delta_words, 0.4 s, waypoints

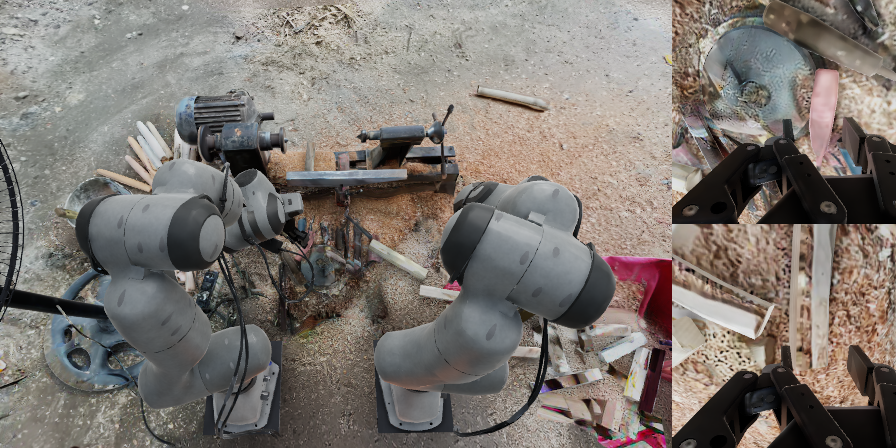R 443 1092 409, 0 100 5, -99 0 12, 47. L -129 1154 411, 30 94 -16, -81 34 48, 42. Camera 1245, -1 92 38, 100 1 0

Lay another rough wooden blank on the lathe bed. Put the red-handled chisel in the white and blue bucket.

R right 2 down 13 tipaway 1 cw 1 open 6 L down 24 away 3 tipaway 0 close 11
